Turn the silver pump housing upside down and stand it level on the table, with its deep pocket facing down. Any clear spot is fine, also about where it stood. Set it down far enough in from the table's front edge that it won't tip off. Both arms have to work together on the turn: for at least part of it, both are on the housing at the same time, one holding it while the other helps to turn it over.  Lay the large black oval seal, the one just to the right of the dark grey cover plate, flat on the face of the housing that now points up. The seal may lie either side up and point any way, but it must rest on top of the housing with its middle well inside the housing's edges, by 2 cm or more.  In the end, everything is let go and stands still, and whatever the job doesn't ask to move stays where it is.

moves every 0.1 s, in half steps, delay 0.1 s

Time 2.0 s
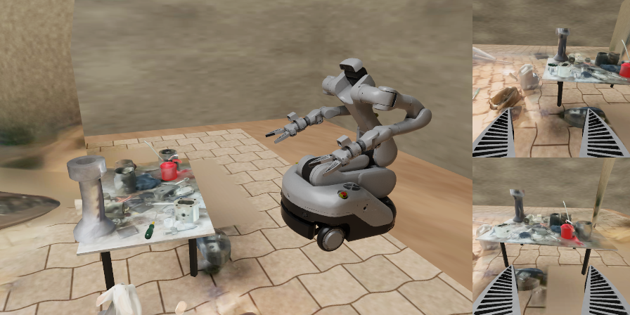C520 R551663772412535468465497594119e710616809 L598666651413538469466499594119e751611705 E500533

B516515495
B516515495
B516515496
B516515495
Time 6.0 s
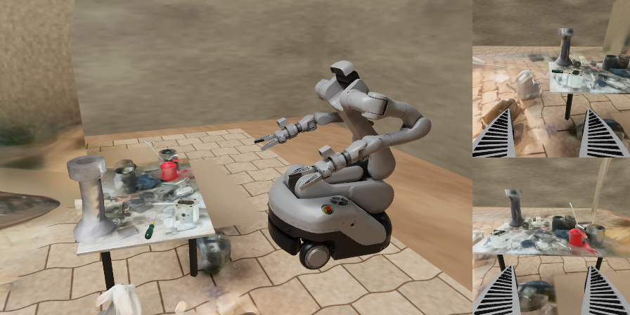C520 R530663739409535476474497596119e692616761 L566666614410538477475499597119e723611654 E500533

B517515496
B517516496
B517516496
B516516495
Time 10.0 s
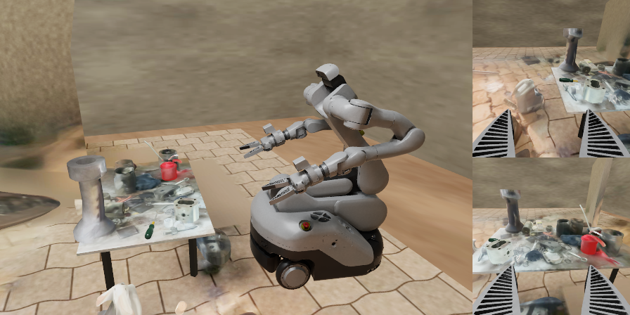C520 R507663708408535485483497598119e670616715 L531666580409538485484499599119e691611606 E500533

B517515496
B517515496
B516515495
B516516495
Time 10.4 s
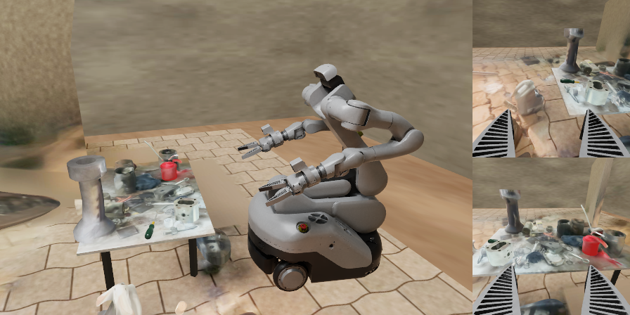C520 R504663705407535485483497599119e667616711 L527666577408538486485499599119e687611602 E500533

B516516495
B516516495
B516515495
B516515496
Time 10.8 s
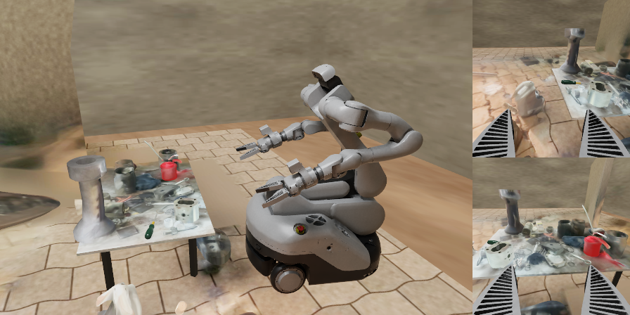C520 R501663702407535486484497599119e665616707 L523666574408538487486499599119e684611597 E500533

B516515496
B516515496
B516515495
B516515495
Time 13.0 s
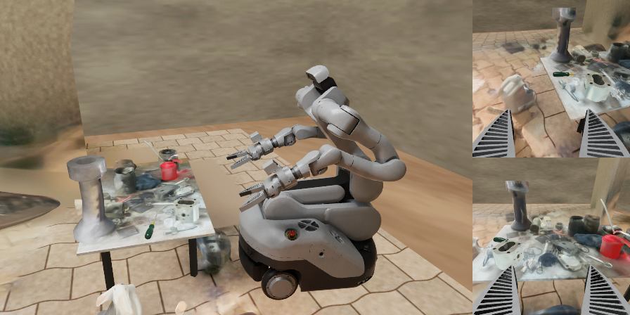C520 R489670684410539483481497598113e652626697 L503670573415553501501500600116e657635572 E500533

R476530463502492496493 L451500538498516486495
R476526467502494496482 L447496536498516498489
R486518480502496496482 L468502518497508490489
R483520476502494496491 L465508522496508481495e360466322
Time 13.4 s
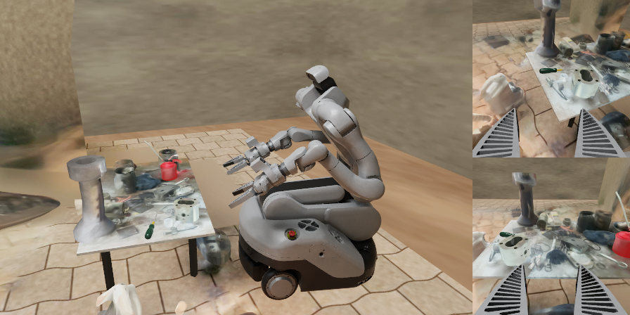C520 R485676677412542479476497597083e646634698 L495671582419558510512499599098e635649561 E500533

R482526470500494496500 L460512527493510475500e323454313
R478530463500492496481 L445514536491514473489e284410284
R477532461503492494481 L433514534488516468489e250328248
R477532461503492494492 L428518528486514468494e235282258
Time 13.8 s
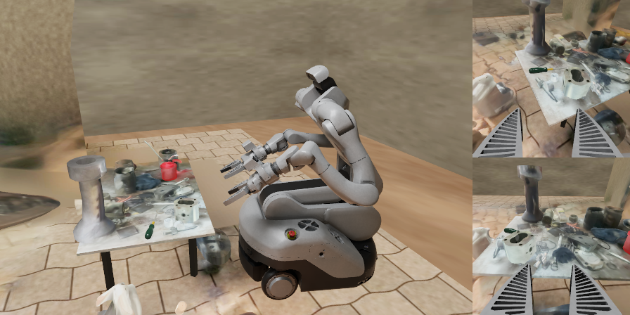C520 R482681671414545476471497596062e640640699 L489672592422560517519497598086e621645545 E500533

R474530463502492496483 L427534501482506464490e231252296
R475532461502492496482 L421548468476494465489e246254354
R477532461501492494491 L411542437473486473494e285286415
R477530461501492494482 L397524437478482485489e323330464
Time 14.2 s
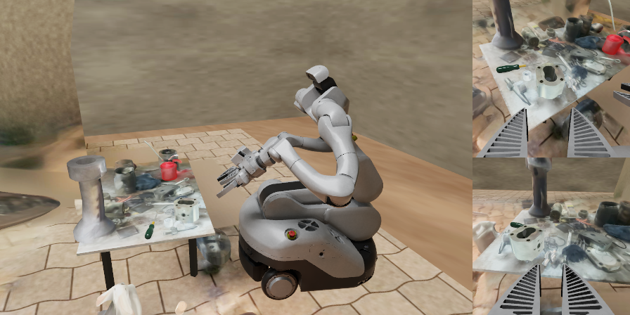C520 R478687663417548472466497594037e632647699 L483677610434570527533494594071e587624520 E500533

R475532459503492494481 L390506460485482494489e348368494
R474530463502492496491 L391490487490486501495e368398512
R474530465502492496500 L390484507495488507500e382424528
R477532461501492494500 L389480521497490512500e395446538
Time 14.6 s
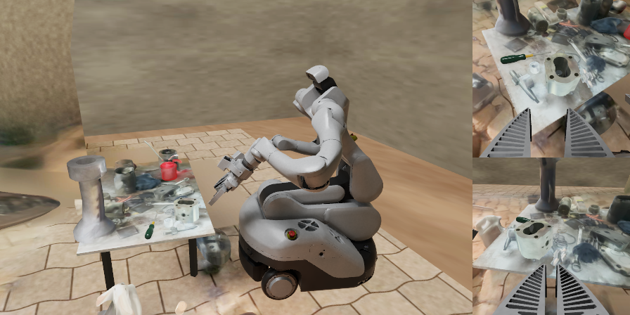C520 R473694655421552468461498592017e623653698 L472686608440578518527498596059e561605519 E500533

R477530461501492494500 L400474530498492514500
R476528463502492496500 L420492533501492510500
R480526467502492496500 L432502528503492510500
R483522474502494496500 L449510526501494508500
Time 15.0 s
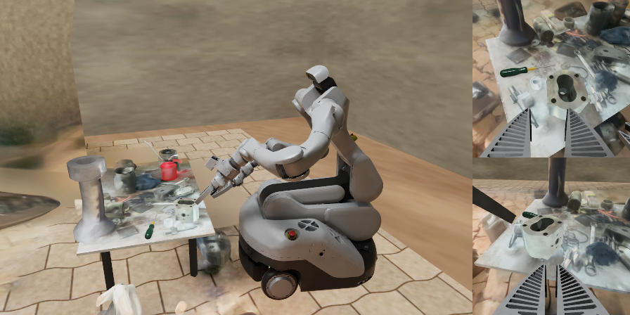C520 R469700648424555464456499590017e615657697 L456686613435574514521500598059e545599526 E500533

R485518478500496496500 L465518522
R488516482 L468510514502496504500
R492512485500496498500 L475508509502496504500
R493508487 L485516508
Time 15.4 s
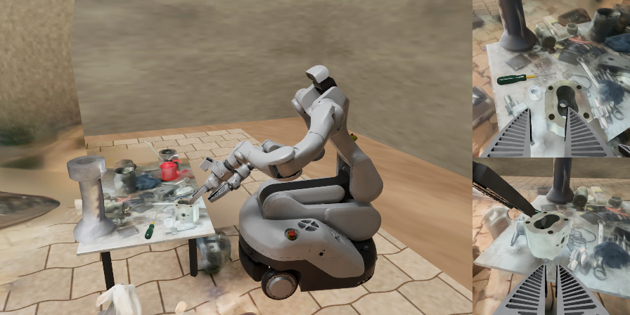C520 R467703644427556462454499589017e610658696 L448689616432572512517501598059e540601531 E500533

R493506489 L487514508500498502500
R495508489500498498500 L489510507
R495506491 L493510505
R497506492 L492508503502498500500
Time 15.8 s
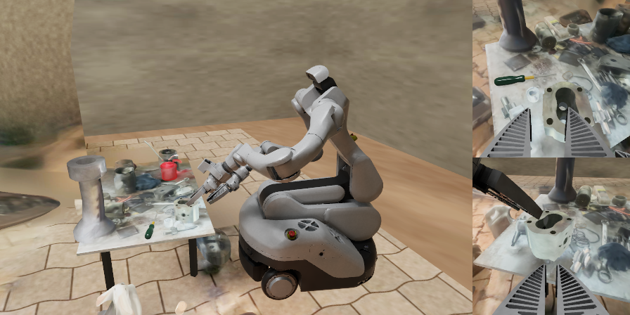C520 R465705642427557462453499588017e608659696 L446691617431572511516501599059e538603534 E500533

R499506492500498498500 L491508505
R497506492 L491508505500498502500e489492511
R499504492 L494506503e487488508
R500504496 L490490503
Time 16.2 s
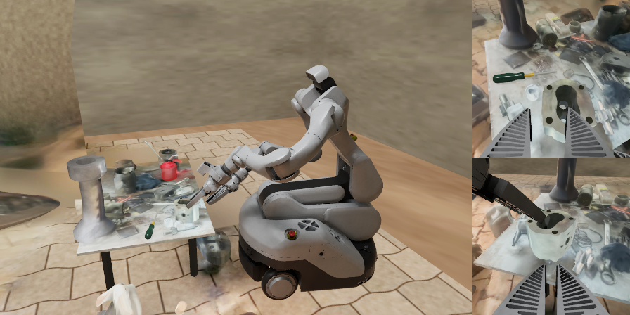C520 R465705641428557461452499588017e607660696 L445694617431572510515500599059e537604535 E500533

L492490501
L498496502
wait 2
R493510495 L484512502
R485518490 L469528504
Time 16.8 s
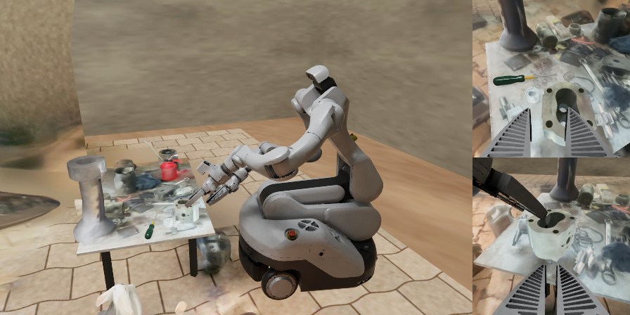C520 R465706641428558461452499588017e606660696 L444693617430571510514500599059e536603536 E500533

R481520490 L463534508
R483516492 L471532509
R487512492 L477526507
R489508495 L483520506
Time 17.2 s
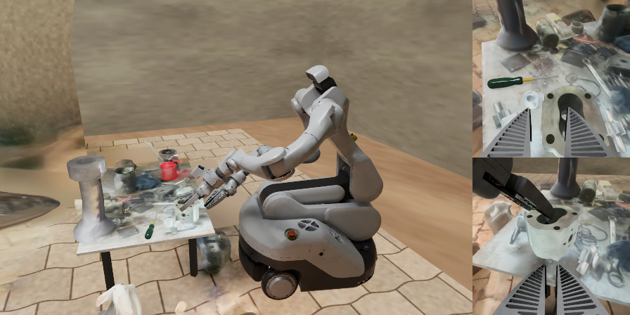C520 R462710639429558461452500588017e604660695 L437699618430571510514501599059e533605540 E500533

R490506497 L485518506
R492506497 L487516507
R492506497 L491514505
R492504497 L494510503
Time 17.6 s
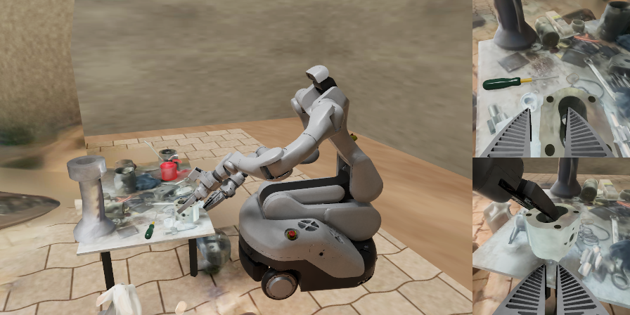C520 R461712638429558461452500588017e603661694 L434702619430571510514501599059e532606542 E500533

R492502497 L494510503
R494502497 L491510505e491494509
R494504499 L493512505e491494511
R494502499 L489500505
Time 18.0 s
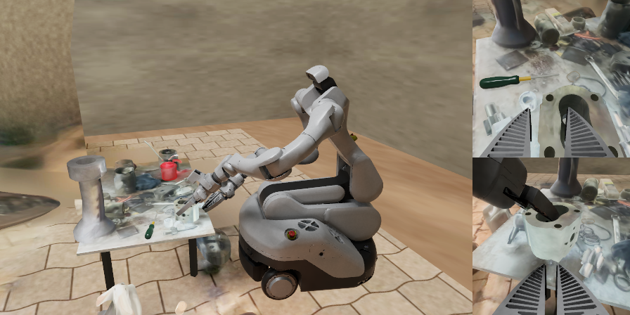C520 R460713637428558461452500588017e602661693 L433705619430571510514501599059e531606544 E500533

R496500500 L494498503502500500460
L498500502502500500460
L500500502502500500460
L500500500500500500467
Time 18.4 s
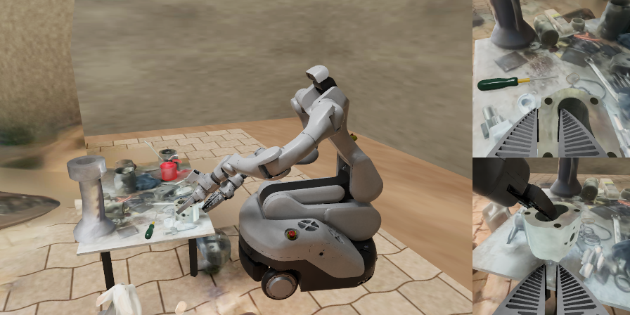C520 R460714637428558461452500588017e601661693 L432704619430571510515500599034e530606544 E500533

L498500500500500500467
L498500500500500500467
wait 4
L498498502500510500490
L493494505500518500490
R496500500 L492492503500528500490
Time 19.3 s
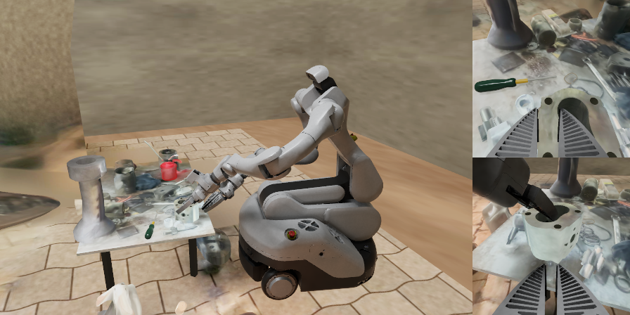C520 R459713637428558461452499588017e601661693 L432704620431571513519500598034e531605543 E500533

R492498499500498500500 L487492505500536500490
R482496500500496500500 L486492500498538500490
R478496499500494498500 L484490500498536502490
R469496502500494498500 L486488502498536502490
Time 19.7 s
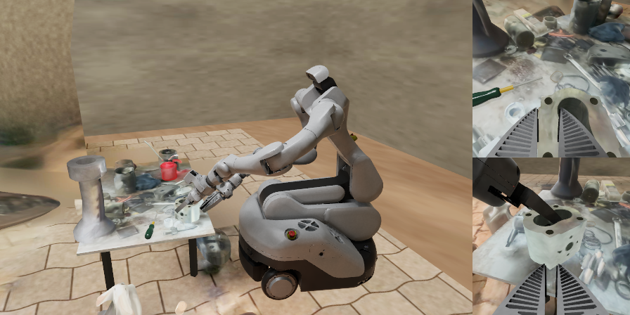C520 R457713637429557460450499587017e599661694 L431704623437571531543499590034e531599540 E500533

R466496502500494500500 L486486502498536502490
R461492505502494502500 L489478505493536505490
R464490502500494500500 L491472511491536509490e496482500
R474488497 L492468515488534513490e498486498
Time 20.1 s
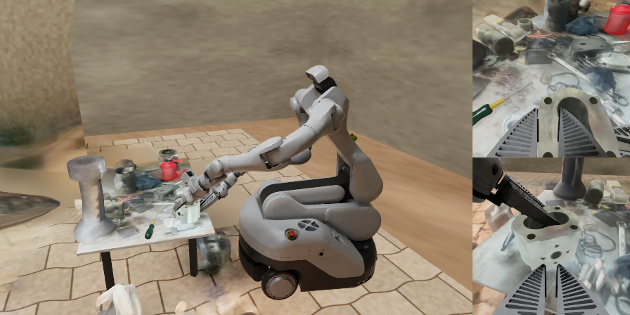C520 R451712636431558457446499584017e591663695 L430703624445572543565504576034e530594539 E500533

R490490487 L494466517486530516490
R496496481 L496466516483526522490
R492496483 L494462517483524526490
R488496484 L492460517484520528490
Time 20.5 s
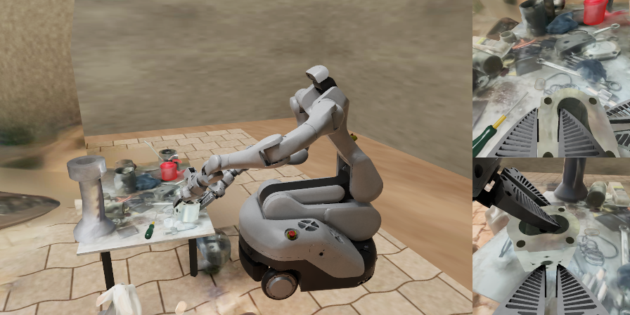C520 R449712634432558456446500584017e588663694 L430700625446571545578521560034e530591539 E500533

R484496486 L492460517484516530490
R491504491500504502500 L492462515484512532490
R500512498500508502500 L492462513484512534490
R526498515 L493466509484510532490
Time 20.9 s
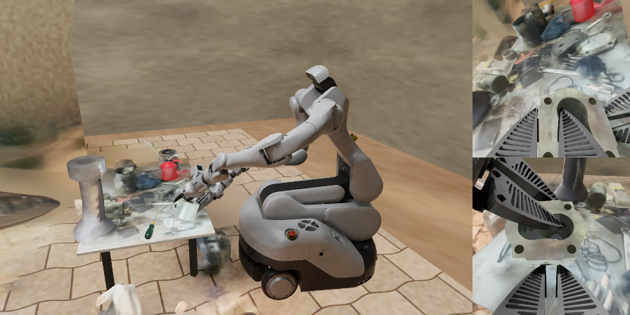C520 R447712632430558458447499585017e587663692 L430696627437565542577544547034e531591538 E500533

R548484534 L487468505484506532490
R542484535 L486472502489502525490e506516497
R528476536 L490478503491502523490e506522497
R513458544 L496484503489502525490
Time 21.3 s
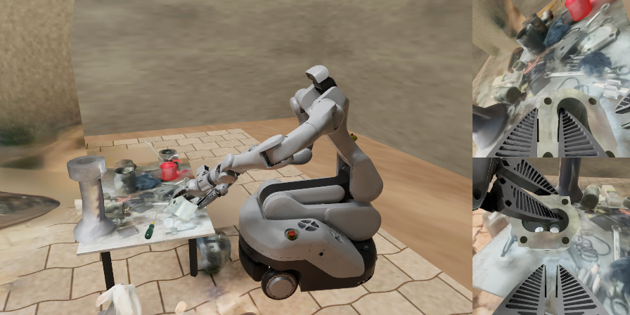C520 R452708637429557459449499586017e593662694 L429692627428557539569561538033e531593538 E500533

R505456541 L496488498487502523490
R494468546500492498513 L494482503489502525490
R485474557500488498513 L491478507488502531490
R479476554500490500508 L493484507489502525490
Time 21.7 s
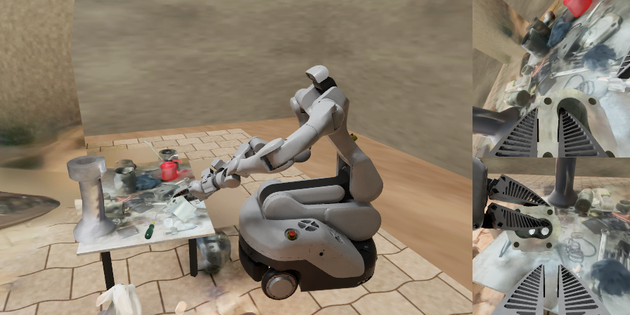C520 R452701647431558456446500584025e591662700 L429691626420548535559575532033e531597539 E500533

R480482548500490500514 L497490510487502527490
R478486552500488500513 L495488507484500534490
R484490536502492500508 L501498508481500538490
R492494513 L505504511481500538490e504570537
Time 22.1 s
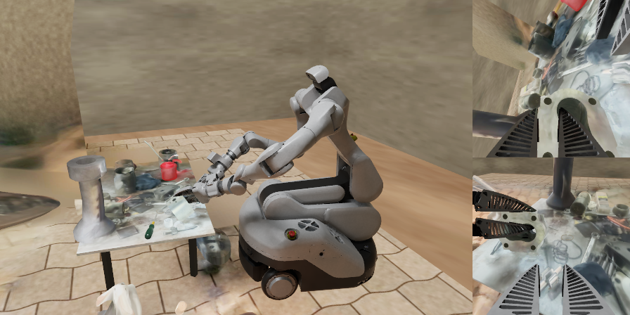C520 R448698657434558452441499581040e585662709 L429692627412536531543587522033e530604543 E500533

L507504513484500534490e510572535
R504500497 L509504511486500533490
R504502497 L516512514492500519523
R504502497 L522518519497500508523
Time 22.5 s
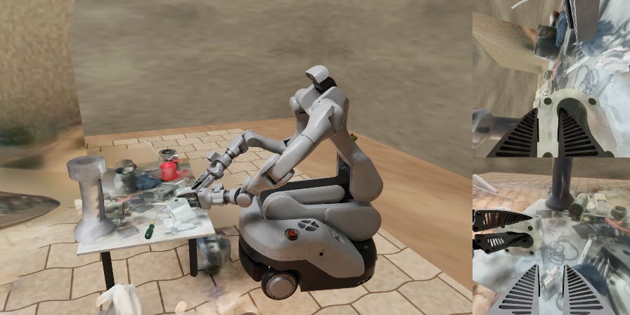C520 R447697658434558452440499580041e583662710 L431694628406519528524596512033e532616550 E500533

R504502498 L526522517500500502533e522540505
R504502498 L523520511500500502514e526540499
R504502498 L518522500498500500506
R504502497 L509518495
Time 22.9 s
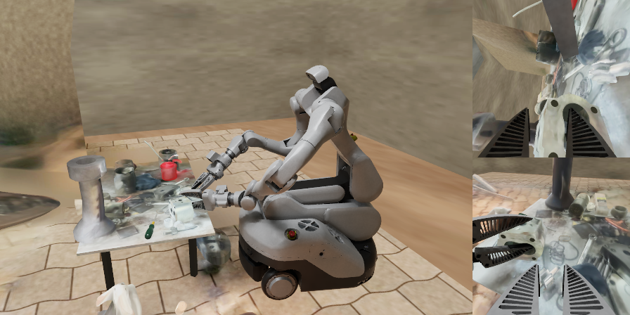C520 R447697658434558452440499580041e583662710 L435697632406516529521597512064e535622551 E500533

R504502497 L523500495498510500500
L545498497498522500500
L555488497498532500500
L559478495498536500500e527454427
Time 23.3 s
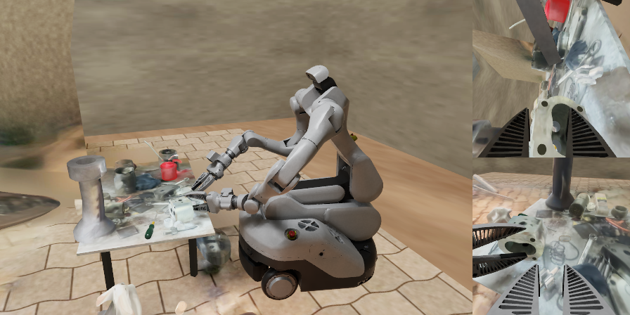C520 R447697657434558452440499580041e583662710 L443699633410518539523597509065e536620546 E500533

L533452490490532499485e521430426
L512440485480528498485
L484416486474526501476
L472412484473524503486
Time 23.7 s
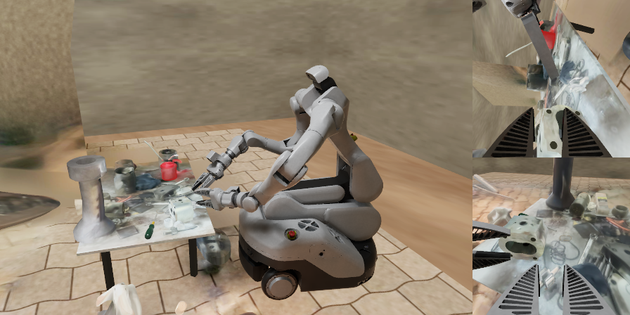C520 R447697657434558452440499580041e584662710 L451692633422525557526596493044e539606534 E500533

R510502483500504500500 L454428478473524503477
R518504464500508500500 L443450473472526501485
R522504452500510500500 L429474467474524501476
R524506449498512500500 L425490467476522501486e480466518
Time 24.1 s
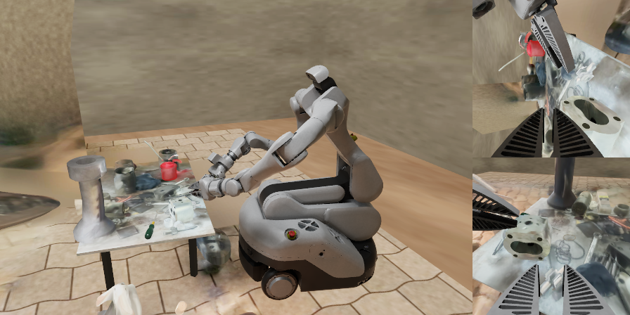C520 R450698652433558454442499582041e586662706 L443682629433537565524593471008e538588530 E500533

R519504458498512502500 L442502477480518502500e479486520
R517512462500510500500 L453512476482516500500
R514518465500508500500 L456516479482514498500
R512518469500508500500 L454504482484514500500
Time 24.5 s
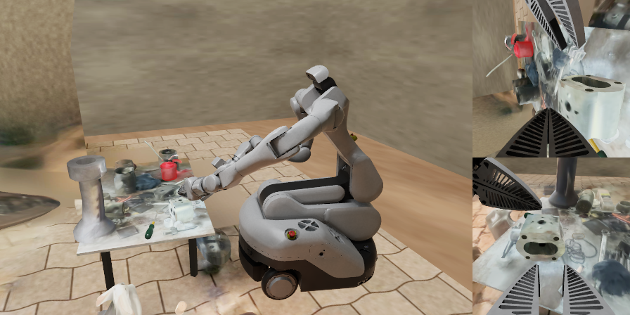C520 R454700643430558458448500585041e592662698 L432683624442547566520588456000e533583534 E500533

R507516479500508502500 L463504488488512501500
R502514486 L471504490490510499500
R501516492 L477502493492508499500
R498514496 L480500496494506501500
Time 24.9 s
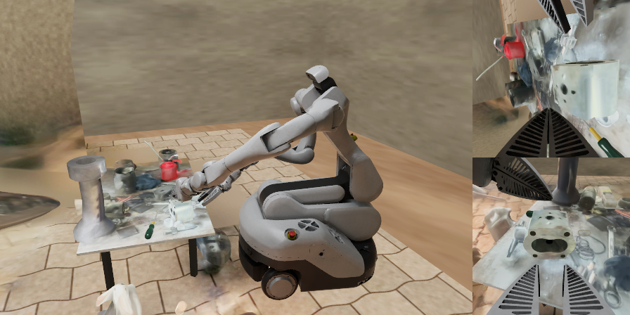C520 R456704638429558460451500587041e596662694 L425684621447553567517584448000e528582541 E500533

R498510498 L484500496494504501500
R498508500 L488500499496504500500
R496506500 L488500499496504500500
R496506498 L488500497496504500500
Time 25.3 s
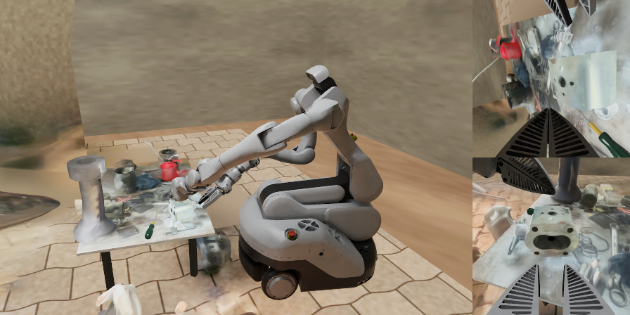C520 R457707637429558460451500587041e597662693 L422685619449555566516582444000e526582544 E500533

R496506498 L490502499496504502500
R496504500 L492502499
R496502502
R496498503
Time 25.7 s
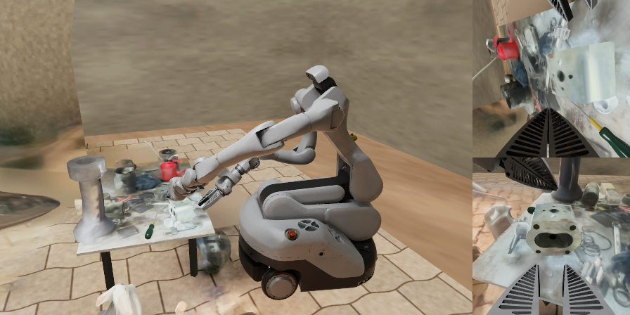C520 R457708636429558460451500587041e597662693 L420685619450556566514580442000e524582547 E500533

R496498503
R496498503
R496496503
R496496503
R496496503
R496496503
R496496503
R498498504
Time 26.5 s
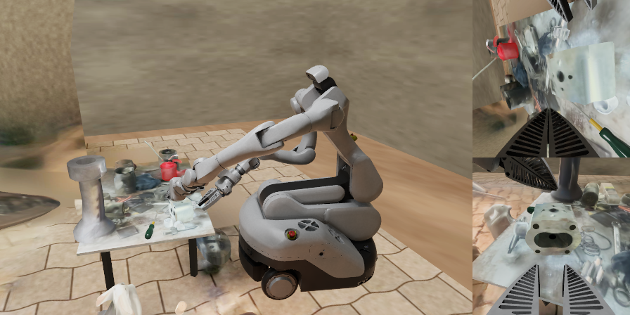C520 R457708636429558460451500587041e597662692 L420685619450556566514580442000e524582547 E500533

hold
hold
hold
R485506494 L493518495
R471516486 L487536490
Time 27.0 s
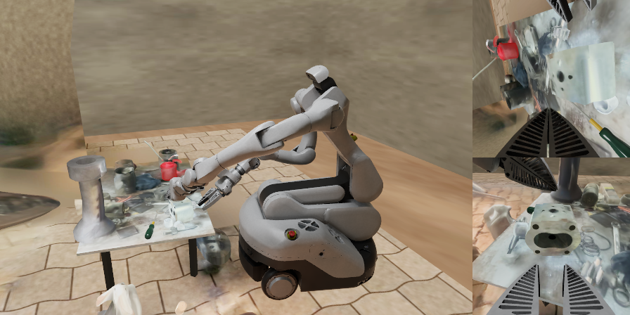C520 R456709636429558460451500587041e597662692 L420685619450556566514580442000e524583548 E500533

R458518479 L495556493
R453520476 L500564498500498498500
R456516477500498500500 L517550510
R462514479 L530530518
